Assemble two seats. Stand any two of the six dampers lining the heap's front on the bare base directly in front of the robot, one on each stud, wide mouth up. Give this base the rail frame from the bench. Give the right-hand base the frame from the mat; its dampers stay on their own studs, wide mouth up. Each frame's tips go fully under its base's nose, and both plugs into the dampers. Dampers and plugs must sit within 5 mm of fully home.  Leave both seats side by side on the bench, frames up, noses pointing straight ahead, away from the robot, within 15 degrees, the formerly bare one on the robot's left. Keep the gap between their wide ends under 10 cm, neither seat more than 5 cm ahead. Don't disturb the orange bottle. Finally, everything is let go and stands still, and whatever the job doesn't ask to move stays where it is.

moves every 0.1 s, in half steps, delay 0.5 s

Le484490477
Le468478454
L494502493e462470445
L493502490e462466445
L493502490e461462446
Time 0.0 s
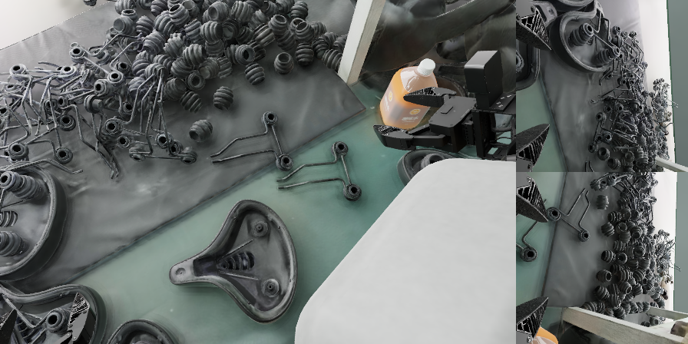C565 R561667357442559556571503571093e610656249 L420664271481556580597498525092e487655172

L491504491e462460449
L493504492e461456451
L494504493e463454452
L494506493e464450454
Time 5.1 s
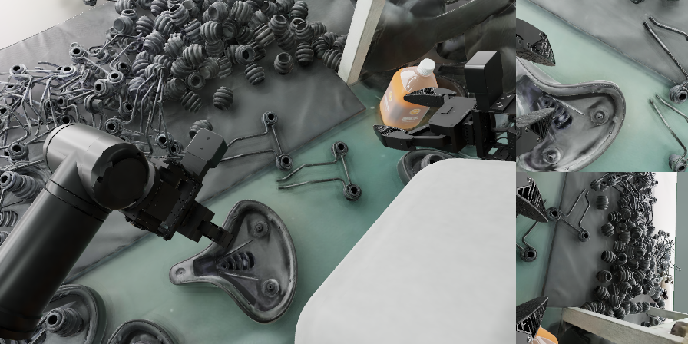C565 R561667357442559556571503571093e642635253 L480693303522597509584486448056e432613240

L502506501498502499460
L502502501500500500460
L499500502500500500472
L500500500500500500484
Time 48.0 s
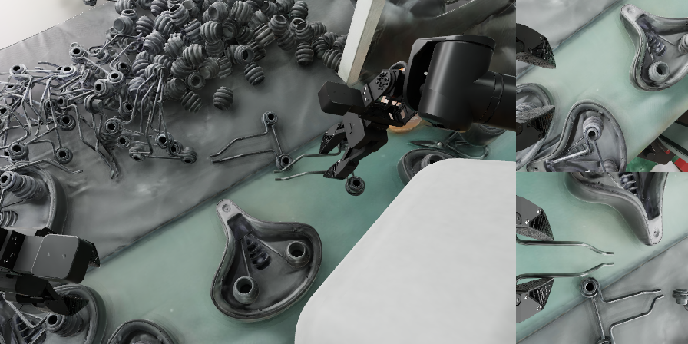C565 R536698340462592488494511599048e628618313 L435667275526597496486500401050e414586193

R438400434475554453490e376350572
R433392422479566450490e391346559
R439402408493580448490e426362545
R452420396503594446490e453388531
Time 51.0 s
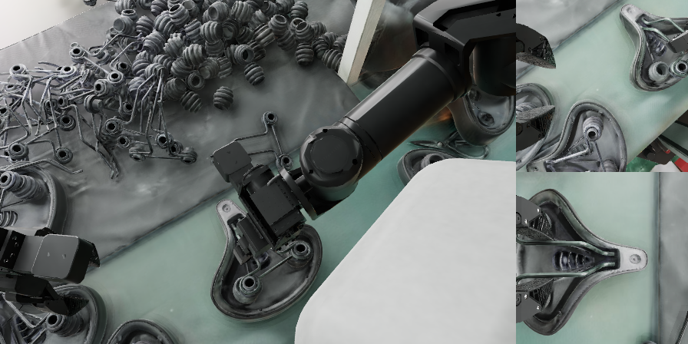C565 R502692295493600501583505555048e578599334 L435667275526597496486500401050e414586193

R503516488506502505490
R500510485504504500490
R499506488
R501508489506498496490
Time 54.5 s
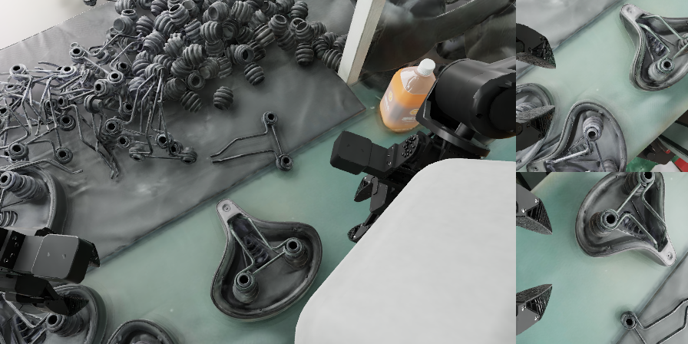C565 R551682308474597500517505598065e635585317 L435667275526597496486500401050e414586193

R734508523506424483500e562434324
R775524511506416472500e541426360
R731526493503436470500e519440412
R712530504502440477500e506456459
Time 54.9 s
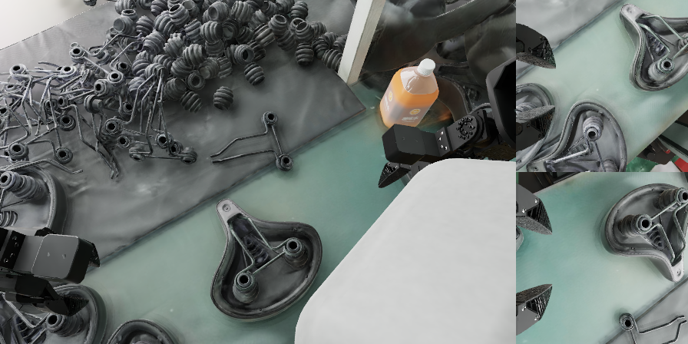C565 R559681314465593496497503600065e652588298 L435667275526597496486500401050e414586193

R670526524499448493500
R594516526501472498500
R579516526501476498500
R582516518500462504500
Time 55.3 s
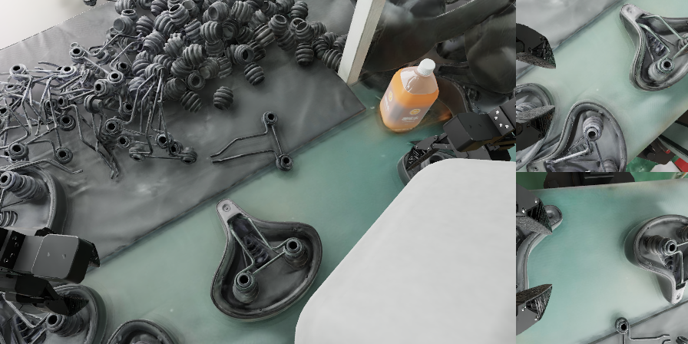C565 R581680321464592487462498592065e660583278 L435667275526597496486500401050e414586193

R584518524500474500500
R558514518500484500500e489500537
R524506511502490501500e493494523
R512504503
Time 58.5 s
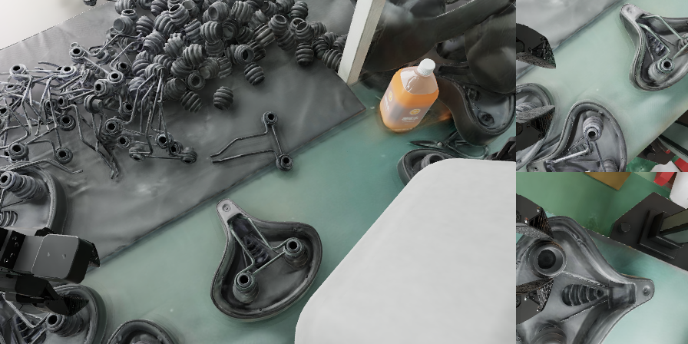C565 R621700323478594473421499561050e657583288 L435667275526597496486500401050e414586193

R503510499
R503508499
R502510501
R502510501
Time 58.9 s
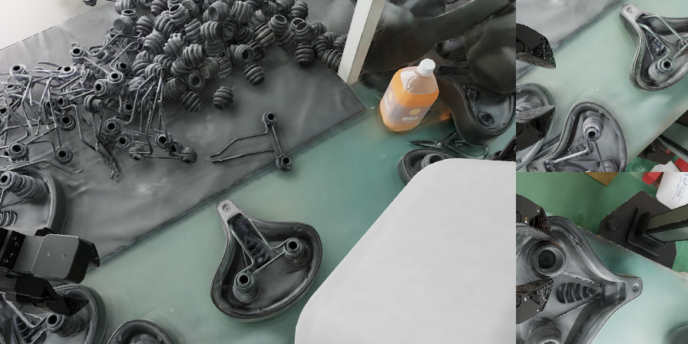C565 R620699323470590468421495561050e656584291 L435667275526597496486500401050e414586193

R501506498
hold
hold
hold
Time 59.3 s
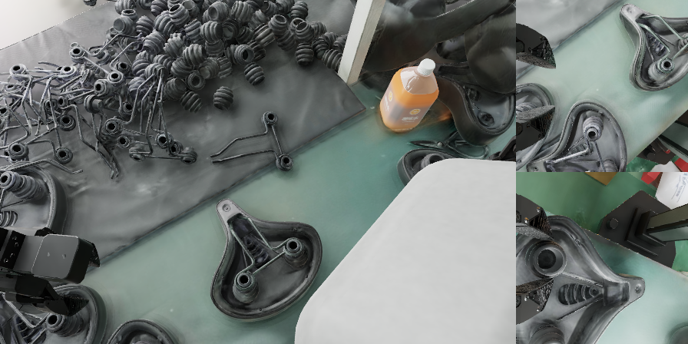C565 R621701323470590468421495561050e655585293 L435667275526597496486500401050e414586193

R500500500500500500517
R500500500500500500517
R503488504500500500514
R506476507500500500507
R504450515503498499500
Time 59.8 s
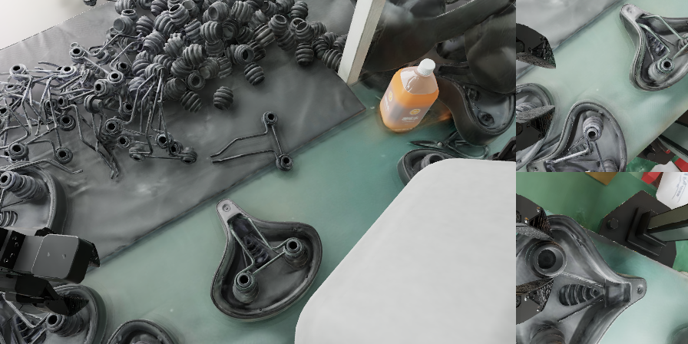C565 R621702323470590468421495561050e655586294 L435667275526597496486500401050e414586193

R503432521503494499500
R470434521509480495490
R443444518513464491490
R408460512517448488491
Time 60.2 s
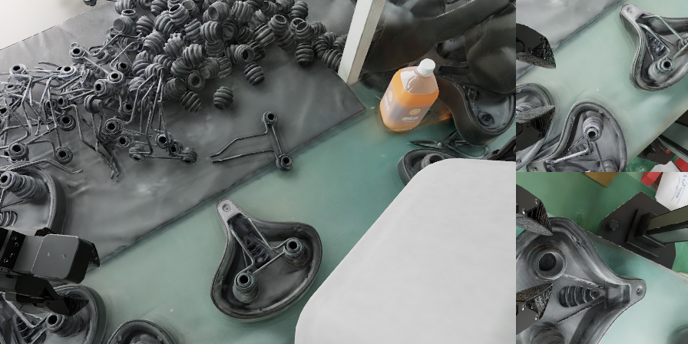C565 R622700323470590467421496561065e655585293 L435667275526597496486500401050e414586193

R397476512521440483500
R384490508520434485500
R388496508518436484500
R403510505516446485500
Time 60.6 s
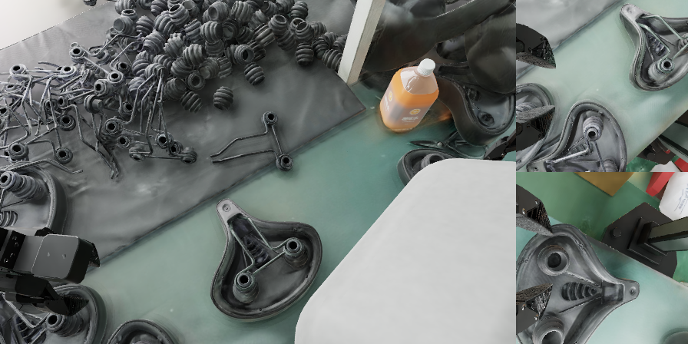C565 R620689325478592466415499552062e656583290 L435667275526597496486500401050e414586193

R417520503515454487500
R445520501511466492500
R462516496504478495500
R487508500502490496500
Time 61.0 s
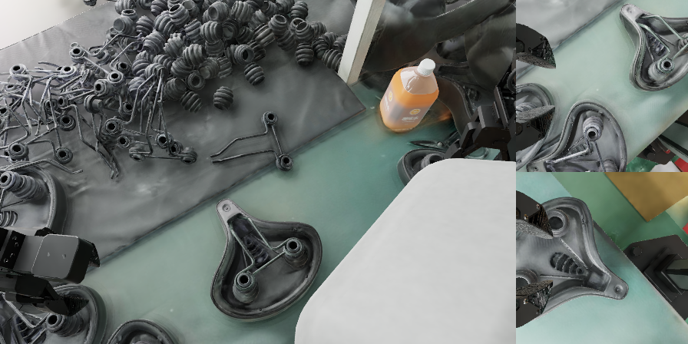C565 R601686327503597475401507513055e653585297 L435667275526597496486500401050e414586193

R495502497
hold
hold
hold
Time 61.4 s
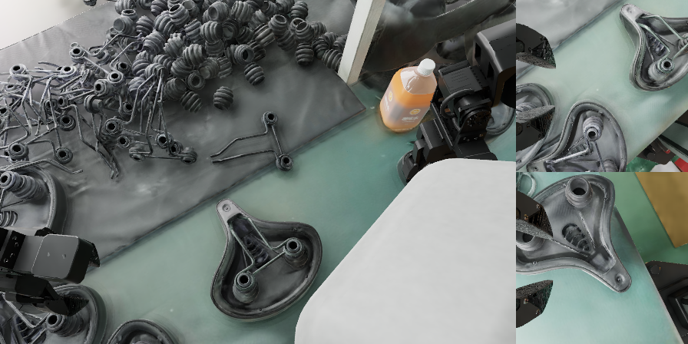C565 R587689328517598487402515485055e645589309 L435667275526597496486500401050e414586193

hold
R504520497
R507542494
R511560490497502501500
R513566491
R514552493
R510536493
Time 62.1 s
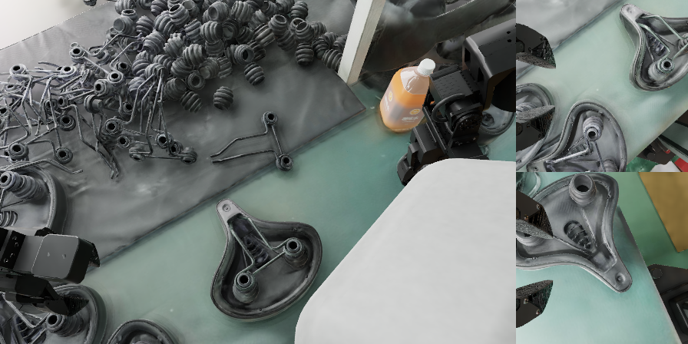C565 R586691328518598488403516482055e643590311 L435667275526597496486500401050e414586193

R504518497500500500460
R501506498500500500460
R499500502500500500460
R499500502500500500471
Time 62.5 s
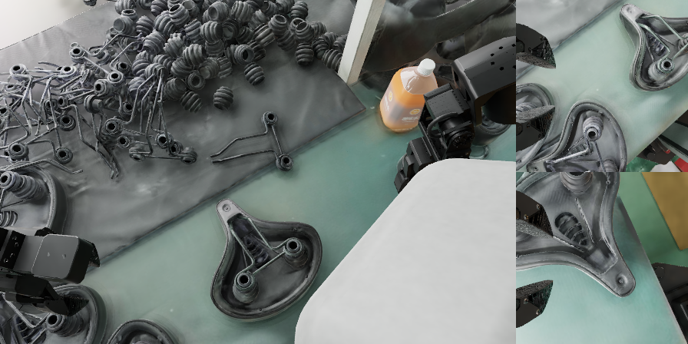C565 R587702326517598488403515483055e641593312 L435667275526597496486500401050e414586193

R499500502500500500483
R499500502500500500483
R499500502500500500483
hold
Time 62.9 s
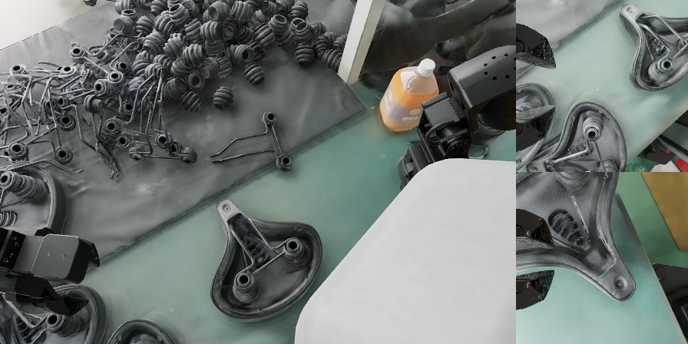C565 R588705325517598487403515482023e641594313 L435667275526597496486500401050e414586193

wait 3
R499480502
R501460503
R496438509502508501490
R491430514504514502490
R484454521504532502490
R481482526502548501490
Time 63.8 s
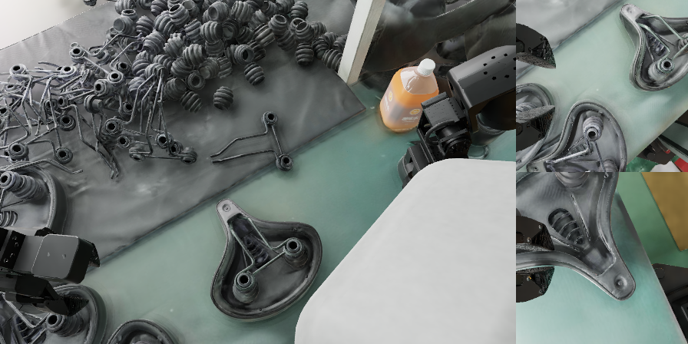C565 R588705325518598487403515482018e641593312 L435667275526597496486500401050e414586193

R481496526502554501490
R484498530502556501490
R481498526502556501490
R481498526502556501490
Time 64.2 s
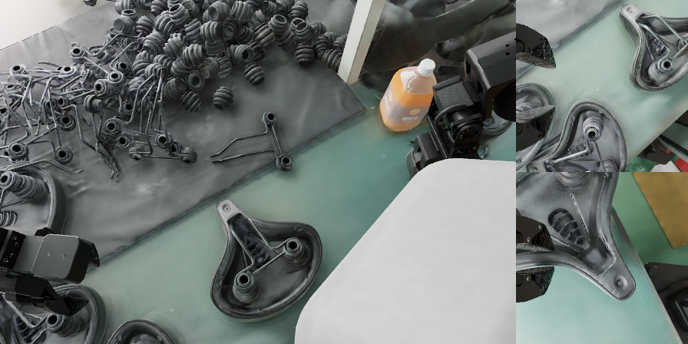C565 R588695326517597485402516491018e644590309 L435667275526597496486500401050e414586193

R480498524500556500490
R479498526500556500490
R477498527501556503490
R477498527501556503490
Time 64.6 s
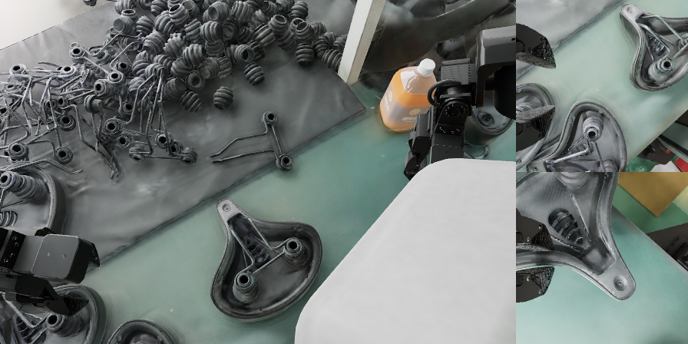C565 R584694330510598480406516530018e645590309 L435667275526597496486500401050e414586193

R478496527502556501490
R477496527502554501490
R475496526502554501490
R474496528502554501490
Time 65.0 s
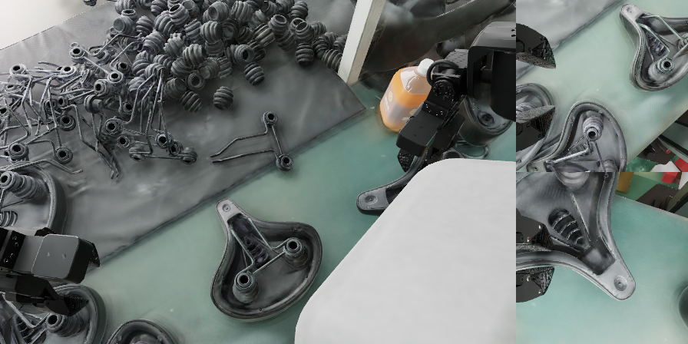C565 R581695336500597478431516570018e644590310 L435667275526597496486500401050e414586193

R473494529501554503490
R477494531502556501490
R481500531502552501490e486516511
R478504527502546501490e487520509
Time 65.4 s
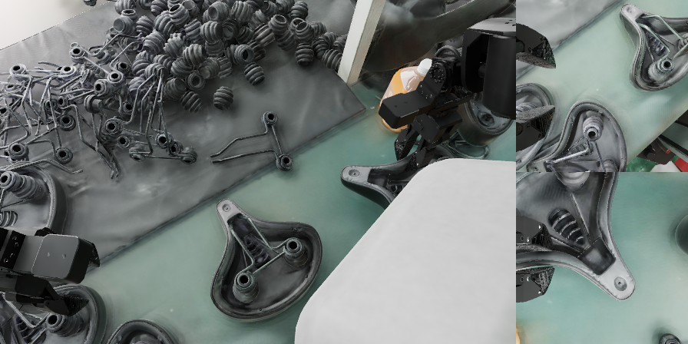C565 R578696340492598479461516591018e642590311 L435667275526597496486500401050e414586193

R486530516501528503490
R492548507499510502490
R500542500
R499530497
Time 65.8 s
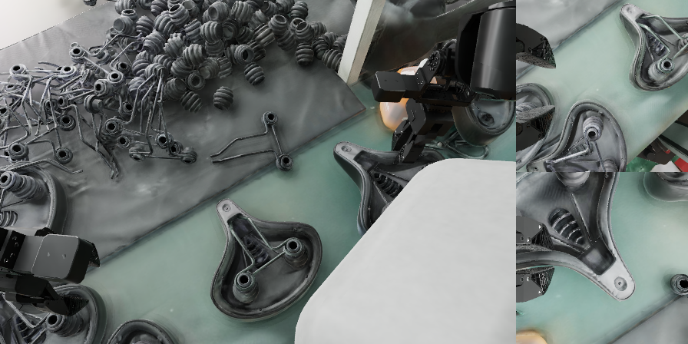C565 R573696346484598486505515599018e639592315 L435667275526597496486500401050e414586193

R496512498
hold
hold
hold
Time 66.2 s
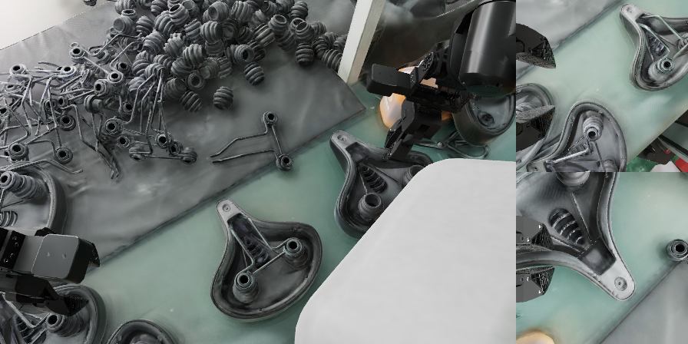C565 R572702348482598488517515597018e637595316 L435667275526597496486500401050e414586193

hold
R499498502500500500533
R499498502500500500533
R502484505502502501528
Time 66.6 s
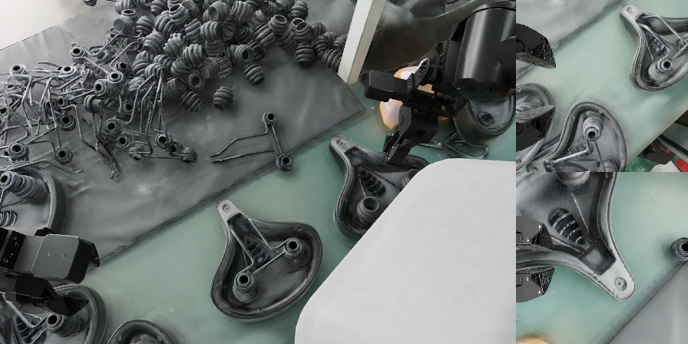C565 R572705348482598488518515597018e636597316 L435667275526597496486500401050e414586193

R506468507502502501513
R504444515502498501526
R499428517503496504523
R458450524508490511518
R426482525511486514507
R391504520512478521500
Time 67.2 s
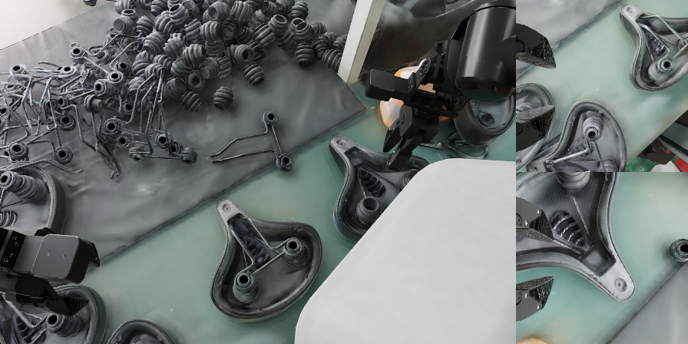C565 R572704347482598487518516597047e637596316 L435667275526597496486500401050e414586193

R377512527515476525500
R373522522513474524500
R374526520513474524500
R374524519513474524500e447556519
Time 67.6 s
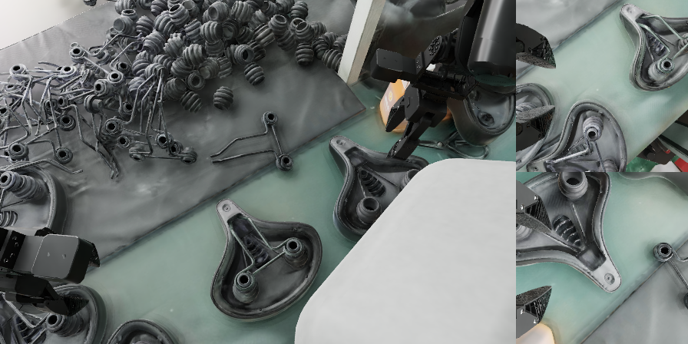C565 R567694351478597489513514598071e637593316 L435667275526597496486500401050e414586193

R376524520513476524500e442560515
R381522518510478522500
R397520518510480520500
R426516516509486513500
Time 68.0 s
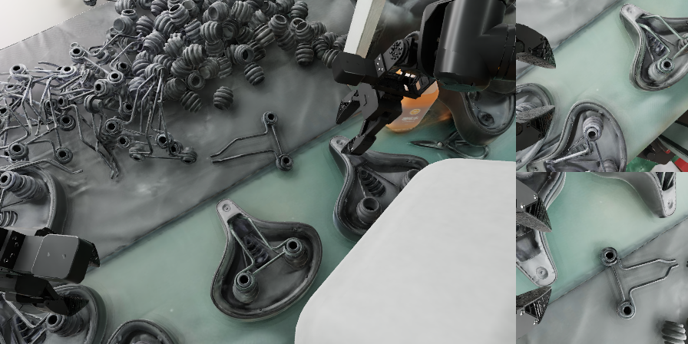C565 R537696356460591494490502600071e628601321 L435667275526597496486500401050e414586193

R454518509506492507500
R480510506
R497506501
R504504500
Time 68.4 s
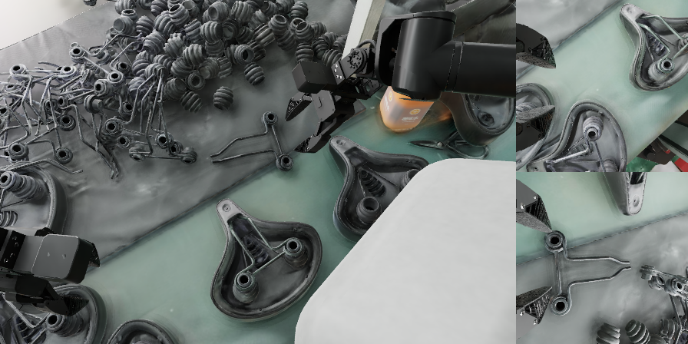C565 R515698360447585494475491597071e618609324 L435667275526597496486500401050e414586193

R504504500
R504504502
R502504501
R503504499
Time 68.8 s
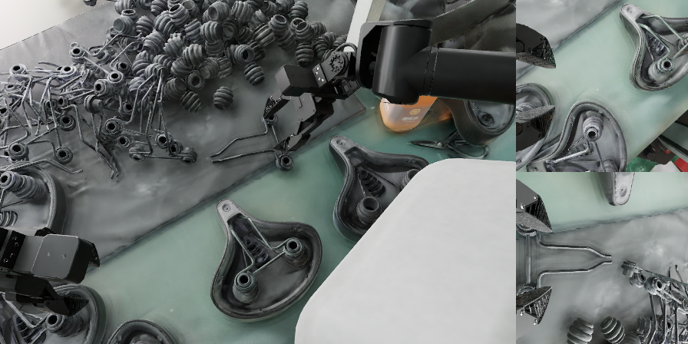C565 R506700361443582494471486595071e612613326 L435667275526597496486500401050e414586193

R503504499
R502504501
R503504499
R503504499
R504504500
R503504499
R503504499
R503504499
R503504499
R503504499
R502504501
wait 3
R489518499
R479536497
R468550494
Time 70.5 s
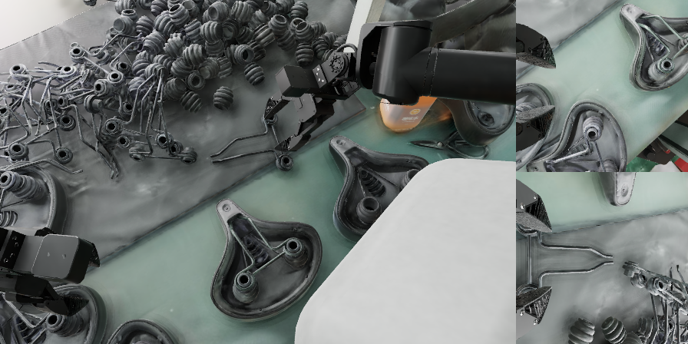C565 R507701362443582494471486595071e611614326 L435667275526597496486500401050e414586193

R465558495500502500500
R471546495
R482532496
R492514503502500501460
R497504501502500501460
R500500500500500500460
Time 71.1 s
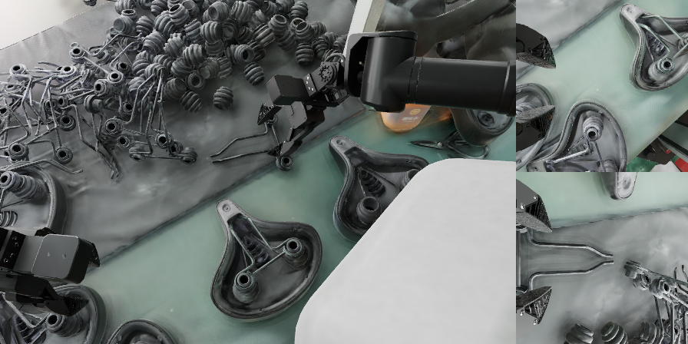C565 R502708361443582495471486595071e606617326 L435667275526597496486500401050e414586193

R502500501500500500460
R502500501500500500460
R500500500500500500460
hold
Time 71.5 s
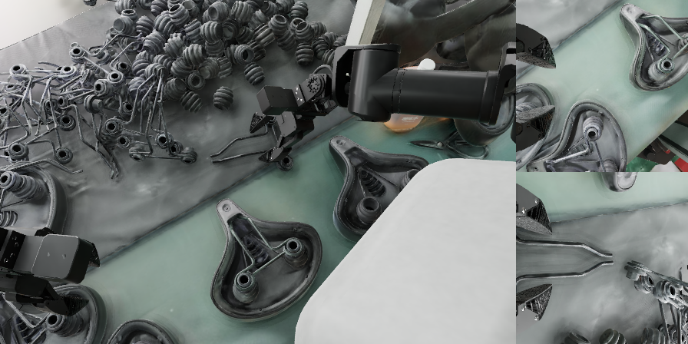C565 R498713361443582495471486595057e602621325 L435667275526597496486500401050e414586193

hold
hold
hold
R502478501
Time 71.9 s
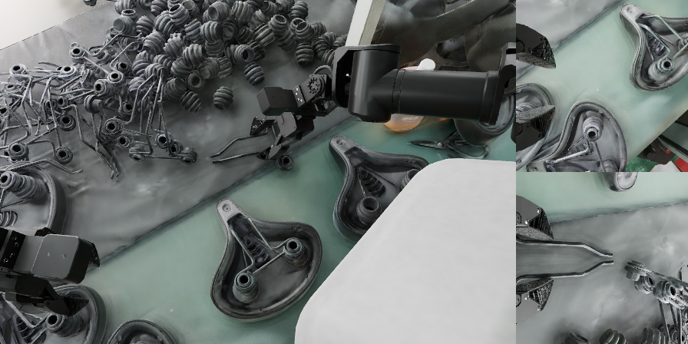C565 R498713361443582495472485595049e602620325 L435667275526597496486500401050e414586193

R502458501
R504426502499504502490
R505404498499508502490
R541416484496526494490
R572438465492542489490
R596456445487550485490
R606460439485554484490e568496468
R609460441486556482490e563502463
